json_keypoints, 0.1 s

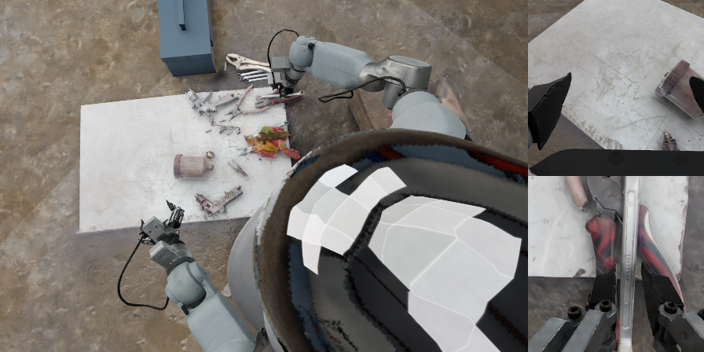R 426 -413 33, 14 15 -98, 73 -69 0, 19. L 412 214 262, 80 -13 -59, -15 -99 2, 92. Camera 126 29 1219, 11 -12 -99, -75 -66 0
{"right": {"points": [408.6, -431.5, 150.7, 411.3, -399.7, 33.4, 440.0, -426.8, 33.3]}, "left": {"points": [316.4, 229.4, 332.5, 403.8, 158.6, 262.5, 420.3, 269.5, 260.8]}}

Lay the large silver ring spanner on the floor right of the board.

{"right": {"points": [409.1, -432.0, 146.4, 419.1, -407.2, 29.0, 433.5, -421.0, 29.0]}}
